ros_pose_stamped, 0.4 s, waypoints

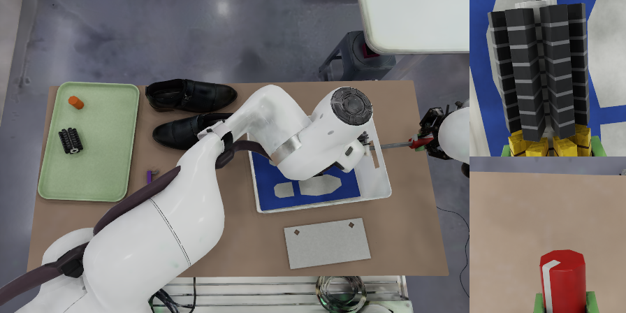R 515 -510 103, 0 4 -100, -99 -11 0, 29. L 482 -190 95, 0 -1 -100, -99 -10 0, 49. Camera 305 3 847, 23 -1 -97, -2 -100 0
right_pose: {position: {x: 0.5153, y: -0.5100, z: 0.1027}, orientation: {x: -0.744, y: 0.668, z: 0.014, w: 0.014}}
right_gripper: {position: 0.0288}
left_pose: {position: {x: 0.4816, y: -0.1898, z: 0.0954}, orientation: {x: 0.742, y: -0.671, z: 0.003, w: 0.001}}
left_gripper: {position: 0.0494}

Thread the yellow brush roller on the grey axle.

right_pose: {position: {x: 0.5141, y: -0.4974, z: 0.1021}, orientation: {x: -0.744, y: 0.667, z: 0.015, w: 0.016}}
right_gripper: {position: 0.0000}
left_pose: {position: {x: 0.4808, y: -0.1896, z: 0.0949}, orientation: {x: 0.745, y: -0.668, z: 0.004, w: 0.002}}
left_gripper: {position: 0.0098}
